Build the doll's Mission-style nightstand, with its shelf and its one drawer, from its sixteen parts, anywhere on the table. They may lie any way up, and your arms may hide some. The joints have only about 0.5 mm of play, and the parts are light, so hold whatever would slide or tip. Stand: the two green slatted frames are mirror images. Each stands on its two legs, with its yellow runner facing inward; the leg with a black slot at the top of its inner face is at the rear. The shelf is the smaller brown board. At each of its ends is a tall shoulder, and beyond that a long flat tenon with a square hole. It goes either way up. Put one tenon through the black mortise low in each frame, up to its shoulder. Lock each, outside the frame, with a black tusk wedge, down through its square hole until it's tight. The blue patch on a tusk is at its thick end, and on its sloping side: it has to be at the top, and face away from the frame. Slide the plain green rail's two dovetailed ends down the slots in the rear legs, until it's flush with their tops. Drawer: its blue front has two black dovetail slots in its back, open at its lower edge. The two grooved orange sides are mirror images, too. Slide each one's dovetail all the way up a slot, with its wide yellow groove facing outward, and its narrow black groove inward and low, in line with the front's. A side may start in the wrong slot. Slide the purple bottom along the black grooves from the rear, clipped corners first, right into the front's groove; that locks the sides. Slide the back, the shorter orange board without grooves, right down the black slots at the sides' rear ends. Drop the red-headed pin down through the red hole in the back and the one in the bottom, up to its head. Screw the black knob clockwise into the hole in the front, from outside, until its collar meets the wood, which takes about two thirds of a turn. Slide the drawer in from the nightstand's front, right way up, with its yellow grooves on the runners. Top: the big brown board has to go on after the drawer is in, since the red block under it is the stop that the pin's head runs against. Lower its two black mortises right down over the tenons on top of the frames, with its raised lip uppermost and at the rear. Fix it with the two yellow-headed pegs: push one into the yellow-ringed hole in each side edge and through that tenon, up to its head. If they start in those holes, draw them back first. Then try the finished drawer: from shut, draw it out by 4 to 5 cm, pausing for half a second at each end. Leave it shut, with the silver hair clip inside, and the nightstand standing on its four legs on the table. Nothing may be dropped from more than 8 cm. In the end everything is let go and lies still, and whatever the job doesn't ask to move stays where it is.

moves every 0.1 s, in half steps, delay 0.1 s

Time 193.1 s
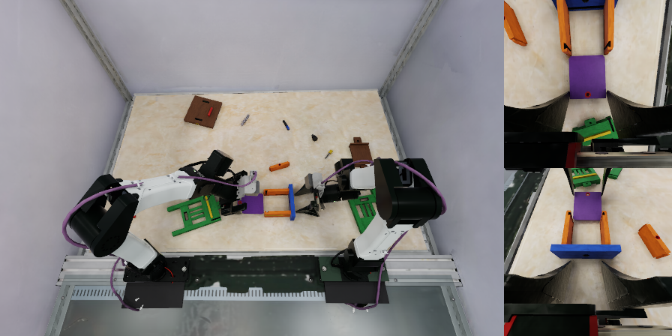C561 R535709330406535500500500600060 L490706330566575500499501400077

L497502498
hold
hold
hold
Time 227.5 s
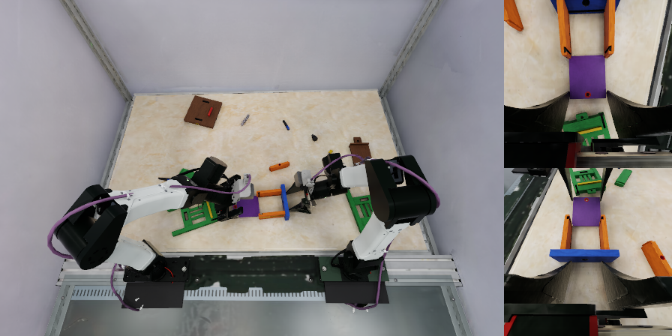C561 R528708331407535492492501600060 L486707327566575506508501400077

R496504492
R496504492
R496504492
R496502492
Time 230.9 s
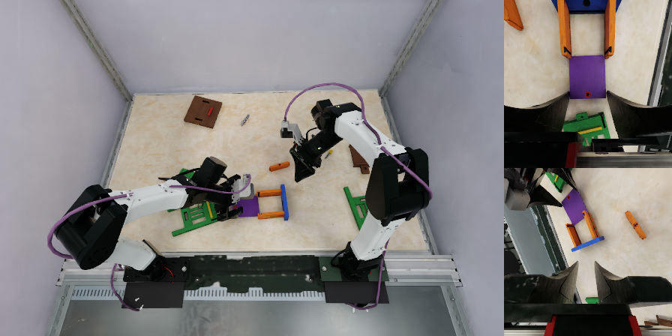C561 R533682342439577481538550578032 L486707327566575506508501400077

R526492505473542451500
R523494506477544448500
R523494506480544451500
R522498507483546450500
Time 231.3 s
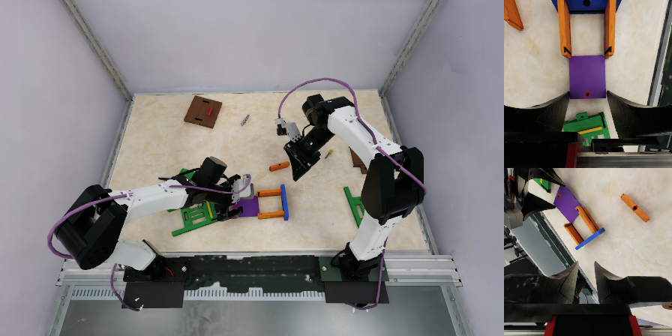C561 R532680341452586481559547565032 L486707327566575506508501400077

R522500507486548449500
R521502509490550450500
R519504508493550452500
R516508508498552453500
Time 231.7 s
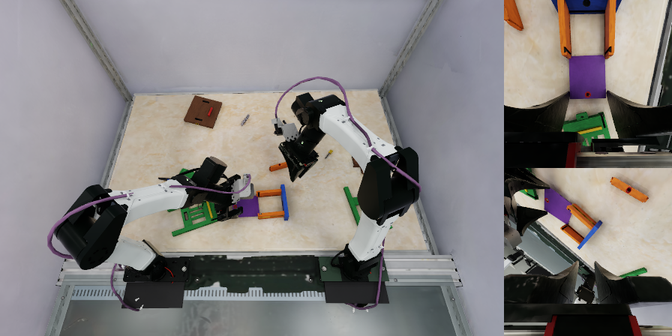C561 R532680340465592484576539552032 L486707327566575506508501400077

R515510510501554455500
R512516508506554456500
R510522507510556456500
R508534506512554460500
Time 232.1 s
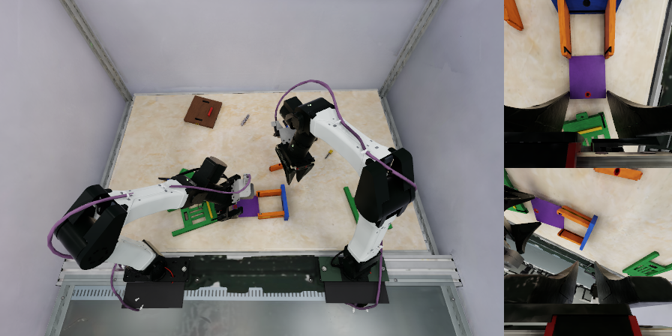C561 R529681337481598488592522532032 L486707327566575506508501400077

R506542502516552462500
R505546503517546471500
R504544508520538477500
R504536515521530483500
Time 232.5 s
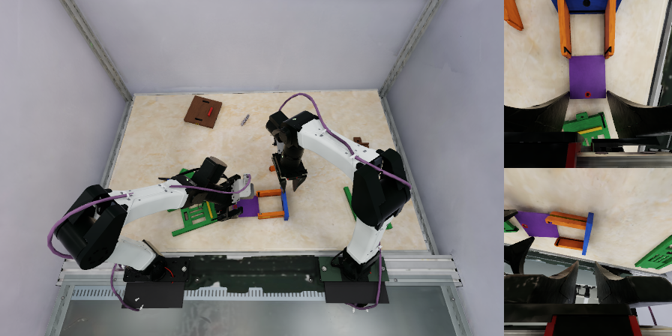C561 R527690332495599491598507516032 L486707327566575506508501400077

R507522522521524487500
R508516524517518492500
R509512523516512494500
R511510519513510494500
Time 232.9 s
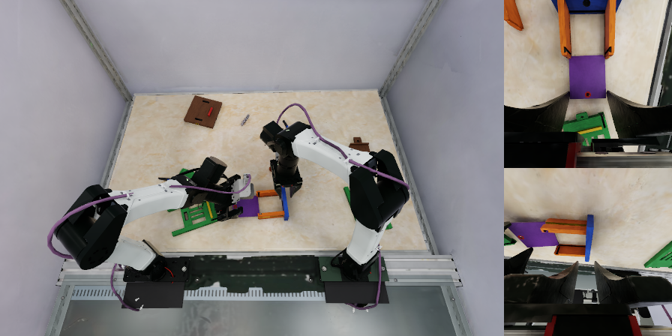C561 R525695331497600494600503509032 L486707327566575506508501400077

R510508517513506494500
R510508517512506496500
R512508518511506495500
R512508518511506495500
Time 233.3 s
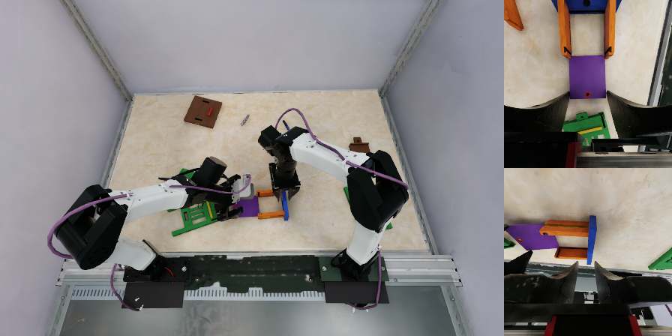C561 R524697330497600495600503509032 L486707327566575506508501400077

R514502519511506495500
R515500520511506495500
R519496522511504495500
R519494522511504495500
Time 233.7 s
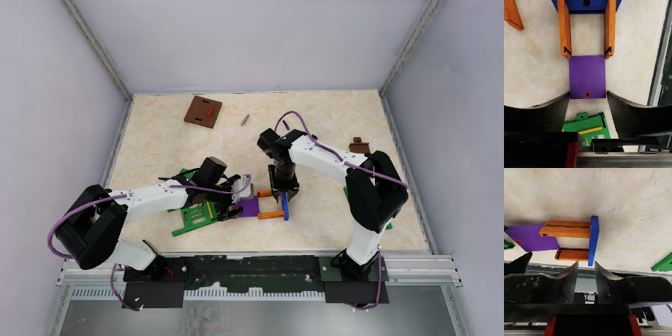C561 R523698329497600496600504508032 L486707327566575506508501400077

R519494522509504494500
R520494521509504494500
R518494519509504494500
R515494517508504496500
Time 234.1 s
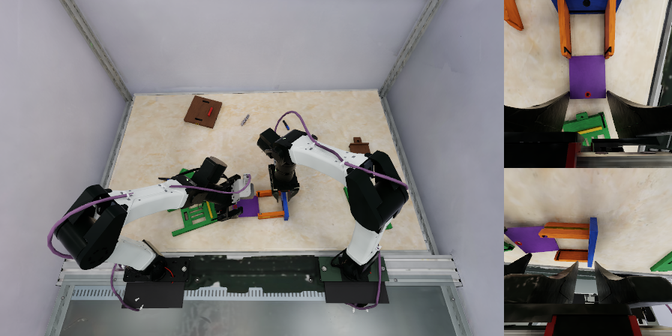C561 R524698330498600497600502508032 L486707327566575506508501400077

R511496512
R507498507
R502500504
hold
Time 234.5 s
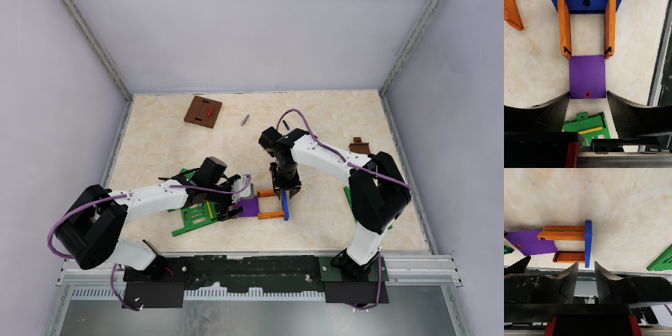C561 R526697332500600501600500507032 L486707327566575506508501400077

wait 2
R499512502
R501520503499502502500
R502528501
R503526499
R502526497
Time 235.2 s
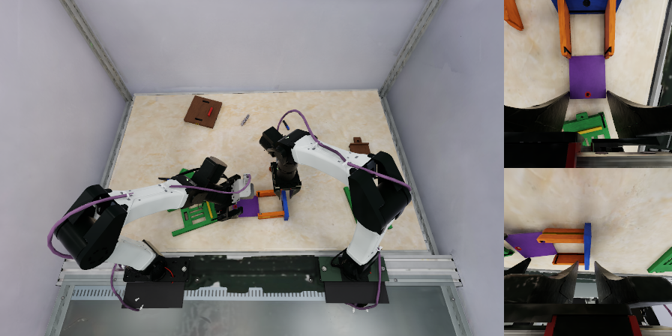C561 R526699332499600501600501506032 L486707327566575506508501400077

R498526499
R502532497496502499500
R502534497494502498500
R502534497494502498500
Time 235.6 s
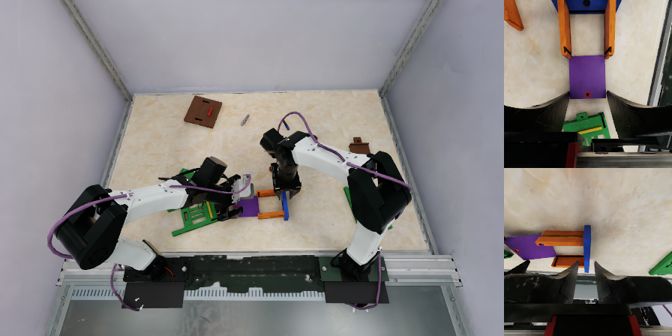C561 R526701333498600503600501506032 L486707327566575506508501400077

R501530496494502498500
R500528493492502497500
R501526491492500497500
R503524492492500497500
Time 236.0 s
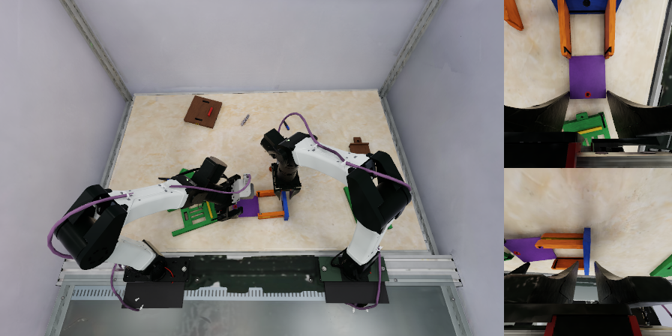C561 R526702333498600503600502505032 L486707327566575506508501400077

R504524491492500497500
R504524491492500497500
R502520489492500497500
R500512493
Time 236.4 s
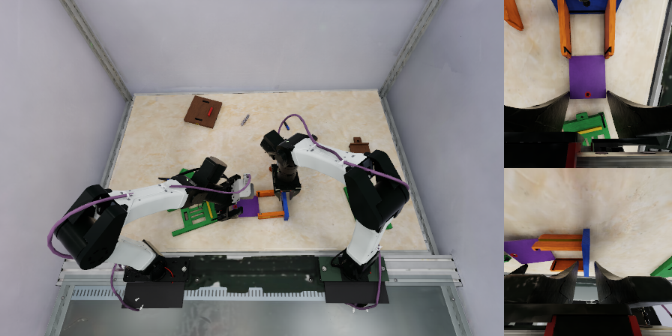C561 R526704333499600502600501505032 L486707327566575506508501400077

R498502496
hold
hold
R498498499500500500473
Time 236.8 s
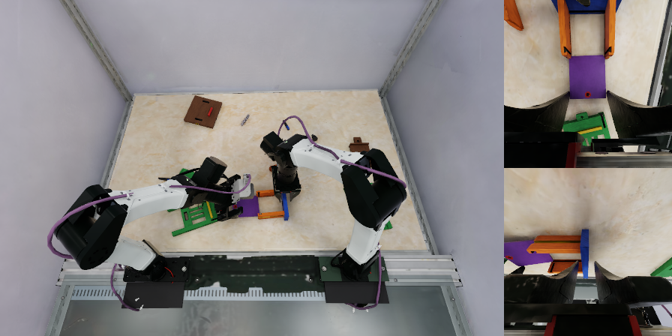C561 R526705332500600500600500505032 L486707327566575506508501400077

R498498499500500500473
R498498499500500500481
R500498500500500500494
R502498501500500500494
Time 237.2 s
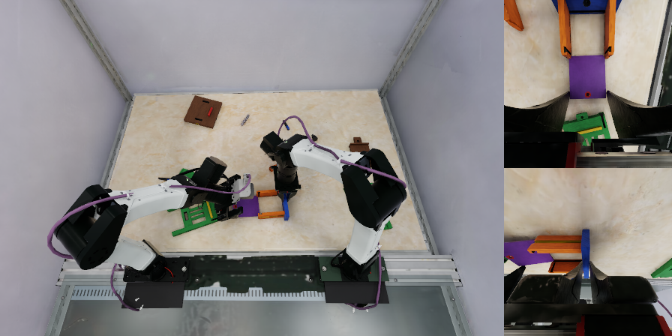C561 R526705332500600500600500505013 L486707327566575506508501400077

R502498501500500500494
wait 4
L493500500
L487500501
L481500499
L475500498
L472500495
L467502492
R500498500501506498490 L472498488
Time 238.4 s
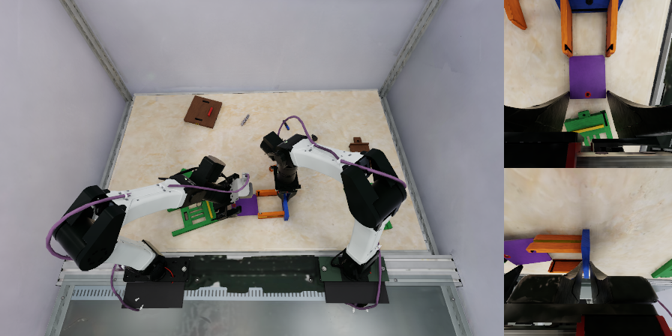C561 R526705332499600500600501505013 L485706328566575507508503400077

R502498501501510498490 L477494484
R502498501500516500490 L481502478493502503490
R502498501500520500490 L482510476491502503490
R504498501500522500490 L483512479491500503490
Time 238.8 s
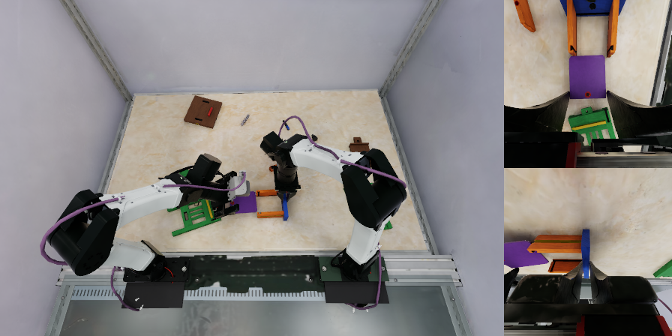C561 R526705332499600500600501501013 L484704329567574509508505400077

R504498501500522500490 L483512479491500503490
R506498499501514498490 L485512480491500503490
R506498499501506498490 L485512480491500503490
R507498497501498498490 L485512483493500503490
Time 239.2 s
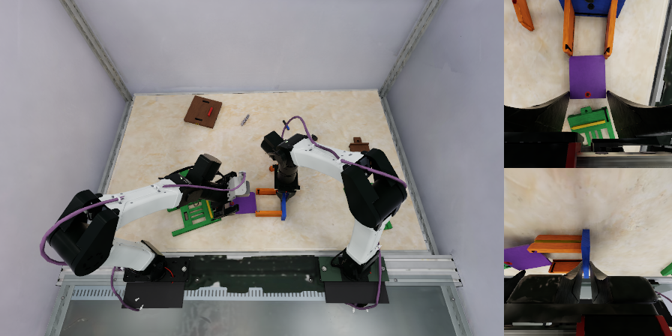C561 R525705332499600499600501495013 L483704329567574508508504400077

R507498497501494498490 L487512484493500503490
R507498497501494498515 L490510486
R507500497501494498515 L495508489
R506498499501496498514 L498504496
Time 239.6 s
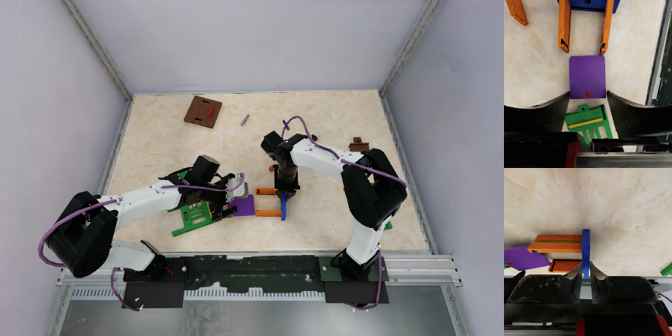C561 R525705332499600499600501496025 L482705326566575506508501400077

R506498499
R506498499
R504500498
R504500498
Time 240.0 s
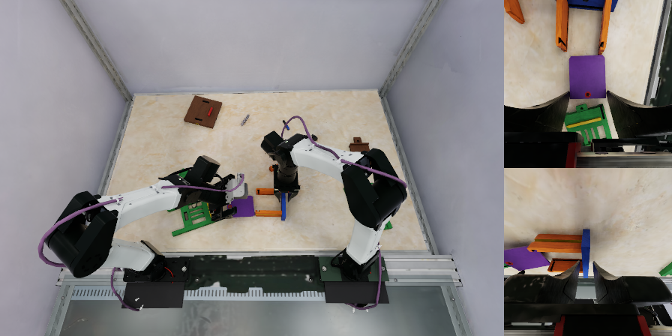C561 R526705332499600499600501497026 L482705326566575506508501400077

R503488499
R503476502
R501464503
R498458506
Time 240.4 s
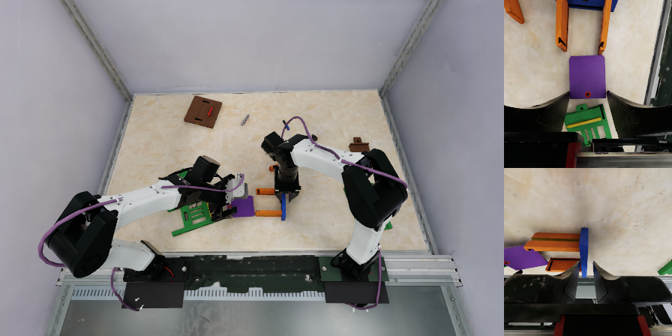C561 R527704331500600498600500497026 L482705326566575506508501400077

R493456510
R492464512506500502500
R493468510
R493470510
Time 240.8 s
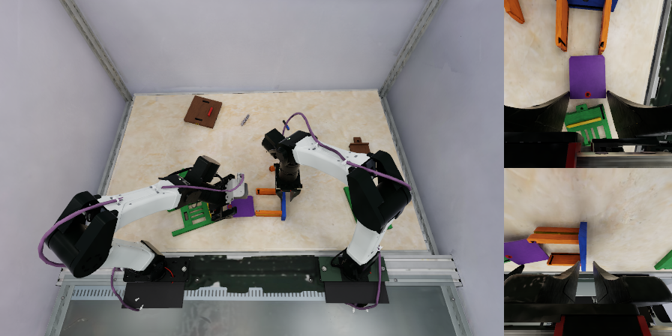C561 R527700331500600499600500497027 L482705326566575506508501400077

R494468513
R490466515505502503500
R491464513505502503500
R491472513505502503500
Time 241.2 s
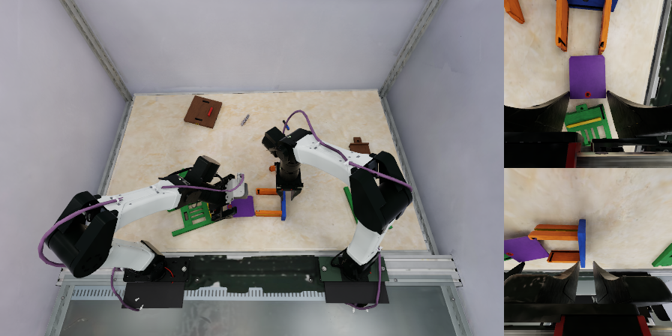C561 R527698331501600498600499497027 L482705326566575506508501400077

R492478512505502503500
R492482512505502503500
R491484513505502503500
R491484513505500503500
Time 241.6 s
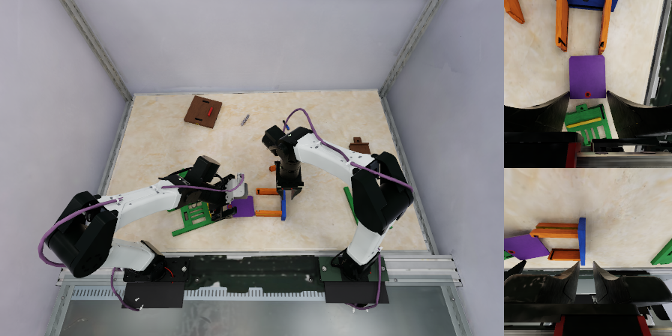C561 R527696331501600498600499497027 L482705326566575506507501400077

R488484514507500504500
R489488512505500503500
R494492508
R497496505
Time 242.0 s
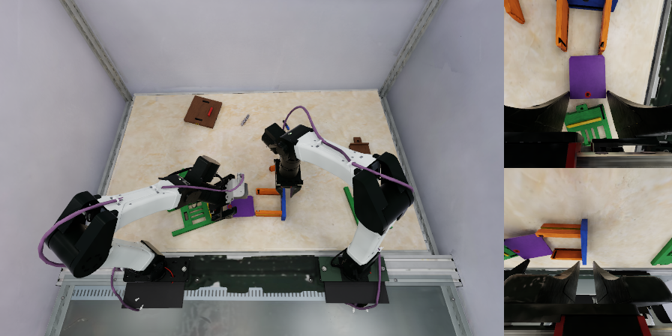C561 R526695332500600500600500497027 L482705326566575506507501400077

hold
hold
hold
hold
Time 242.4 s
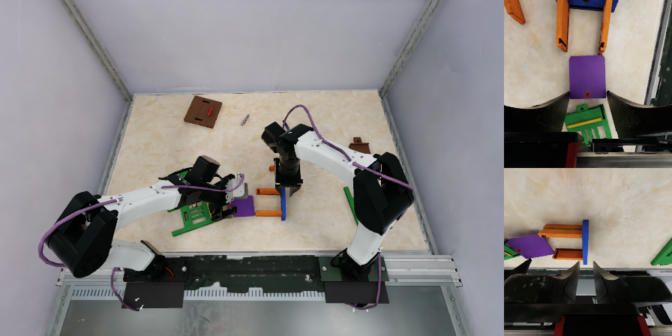C561 R526694333499600501600501497027 L482705326566575506507501400077

hold
hold
hold
R503478499502500501533 L497504512500508500490
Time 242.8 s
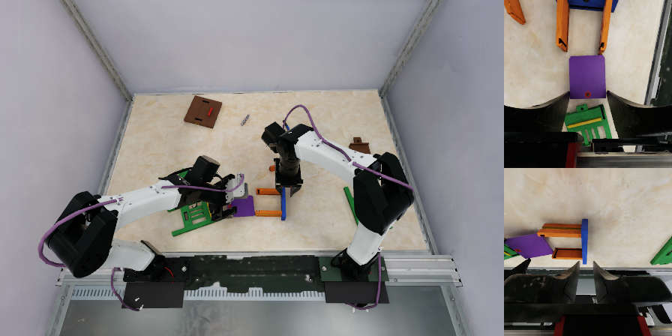C561 R526694332500600500600500497027 L482705326566575506507501400077

R506454499502498504533 L494504523500516500490
R510448499512486511524 L499510531499522502490
R511450498519476518500 L512506529498526499490
R514466493523466523500 L517496518499522497490
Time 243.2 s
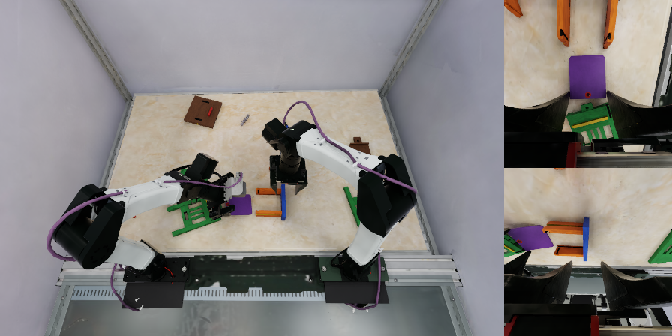C561 R526689333497600503600503500059 L480707330565576503503502400077

R514488493525460524500 L511496505498516496490
R508506496524456526500 L503494495497510498490
R499512502525454527500 L503494492494506498490
R492512504528452531500 L503494492493504500490
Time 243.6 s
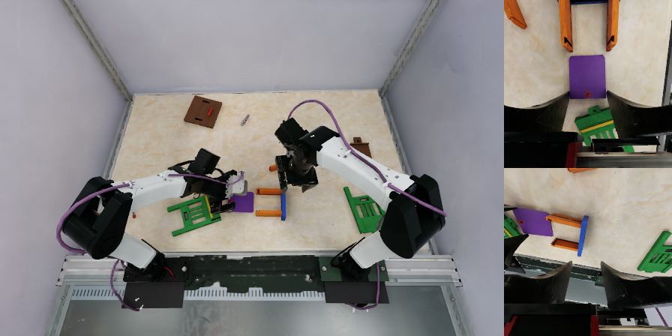C561 R531684331487598514598510516059 L482708332566575501496504400077

R490512508531452533500 L503494492493504500490
R487512508533452534500 L504494493493502500490
R484512509533452534500 L505494496
R481512511533450534500 L504496498
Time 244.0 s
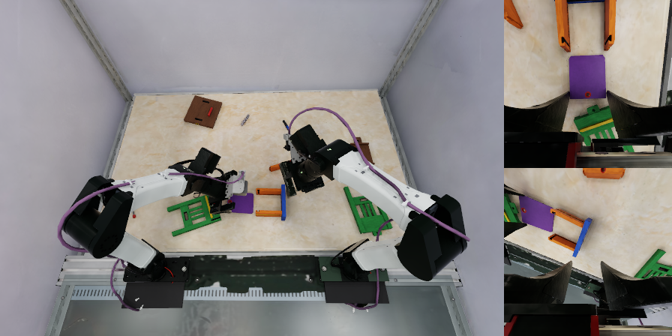C561 R533686330473594522592518536059 L481708331565576498495502400077

R481514511534448535500 L504496501
R479514510534448535500 L503496502
R478514507536448536500 L503498502
R476512508536446536500 L502498504
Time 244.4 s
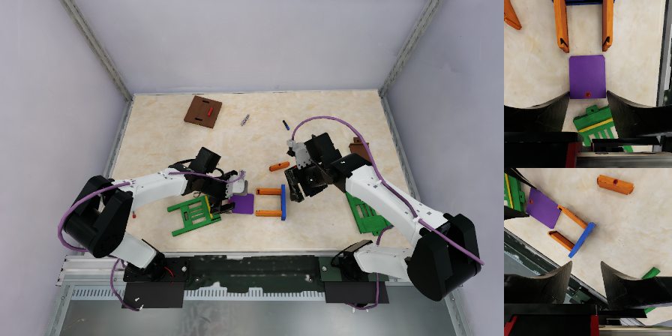C561 R535689330455585527579523556059 L482707331566575497495501400077

R476512508538446537500
R476512508538444537500
R475512505538444537500
R474512502539444538500
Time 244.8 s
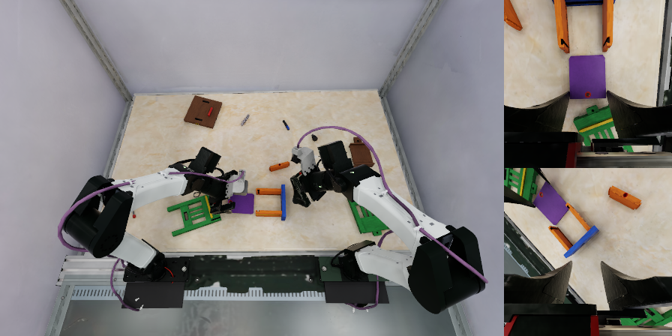C561 R536692330440575528564524573059 L482707331566575497495501400077

R474512499539444538500
R473514497541442539500
R472514495541442539500
R470522494540442541500
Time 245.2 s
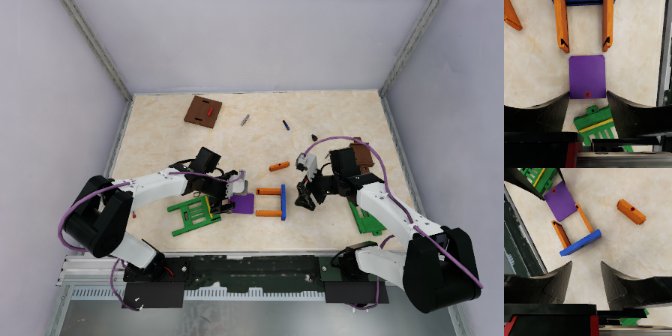C561 R536695331428565525548520585059 L482707331566575497495500400077

R471526490538442540500
R469528489538444540500
R469524489538446540500
R467524488537452539500
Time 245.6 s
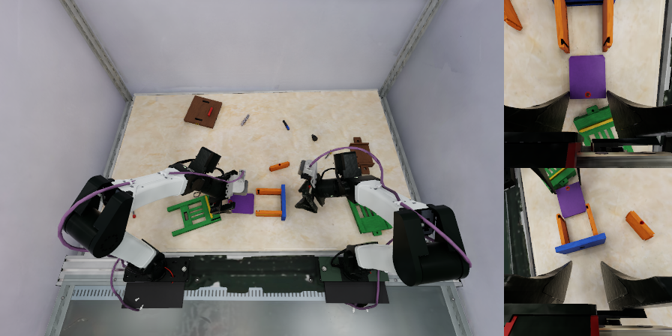C561 R535701331415551514524513596059 L482707331566575497495501400077

R467522485533458537500
R471510486527468532500
R471506486519478525500
R471504486512484522500
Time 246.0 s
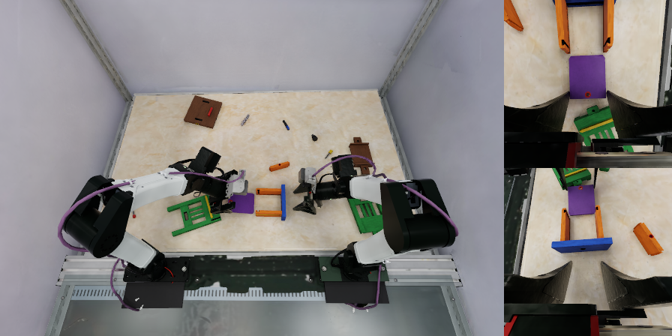C561 R533706331410543507509503600059 L482707331566575497495501400077

R471508486507488519500
R473512482502490518500
R471512478501490517500
R471510476499492516500
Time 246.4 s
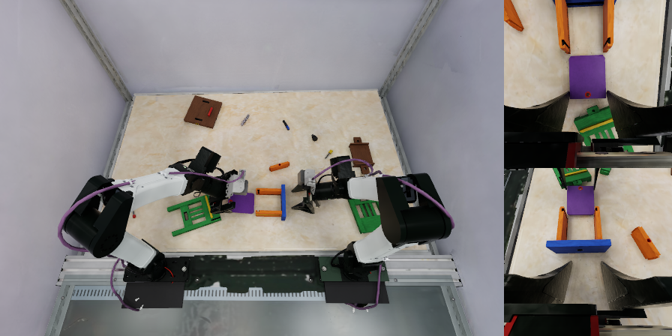C561 R532708332409541508508498600059 L482707331566575497495501400077

R472508477496492517500
R475504476494492516500
R481502478493494514500
R482500476493494514500
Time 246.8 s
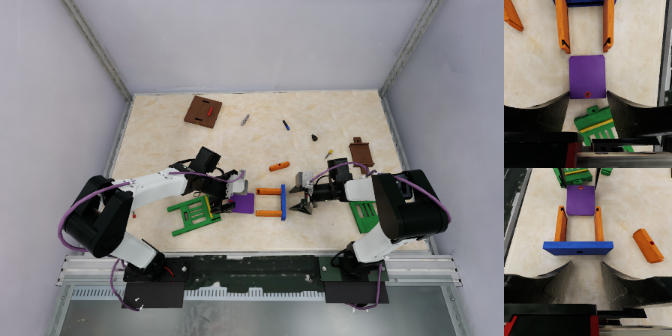C561 R530709333409540508507497600059 L482707331566575497495501400077

R483498474493492514500
R484500470491492513500
R484500470491492513500
R486498471492492512500
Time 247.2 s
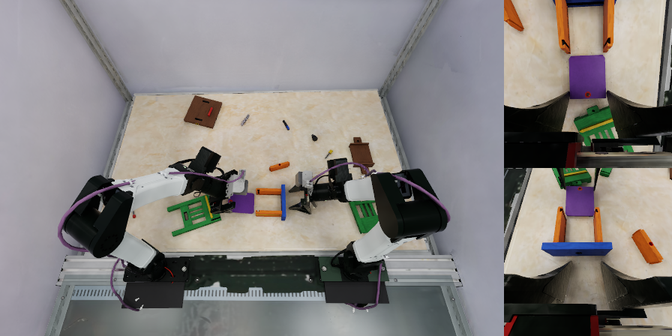C561 R529709332408539507507498600059 L482707331566575497495501400077

R489496481496494509500
R494496491498496506500
R498496496
hold
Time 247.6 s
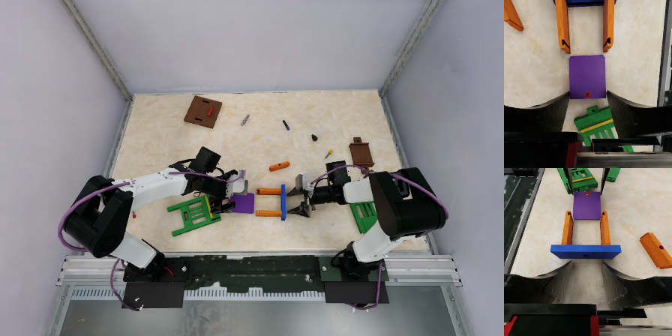C561 R528709329407535504504501600059 L482707331566575497495501400077

hold
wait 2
L504498498
L507498497503500502490
L507498497
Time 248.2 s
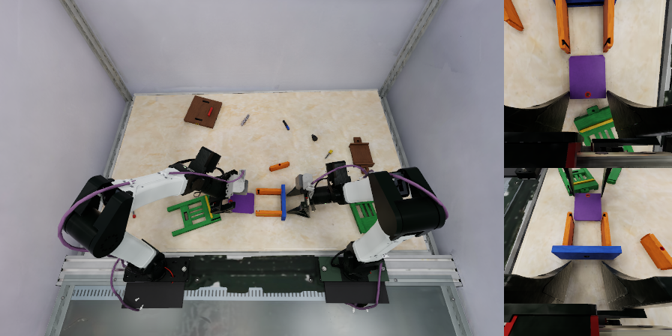C561 R528709329406534503504501600059 L482707331566575497495501400077

L504498501
hold
hold
hold
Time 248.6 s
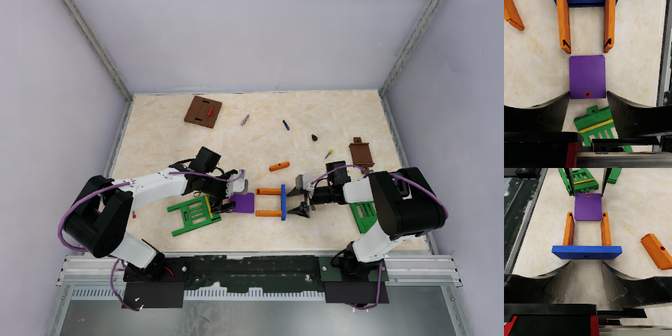C561 R528709329406535503504501600059 L482707331566575498496500400077

hold
hold
hold
hold
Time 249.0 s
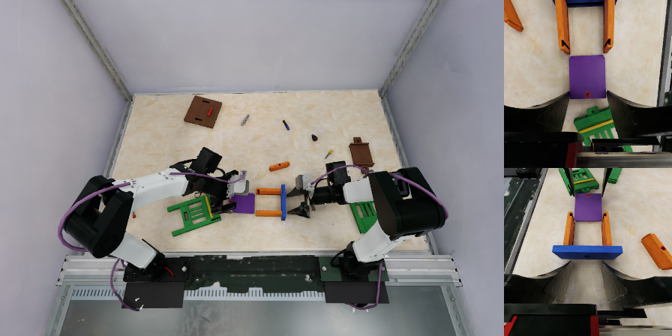C561 R528709329406535503504501600059 L483707331565576498495501400077

hold
hold
hold
hold
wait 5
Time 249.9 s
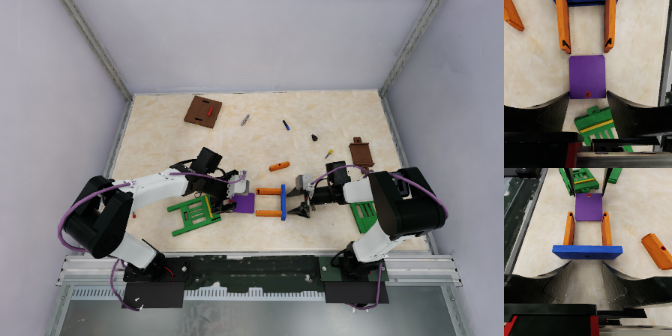C561 R528709329406535503504501600059 L483707332565576499495502400077

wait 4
L501500498
L502500497
hold
hold
hold
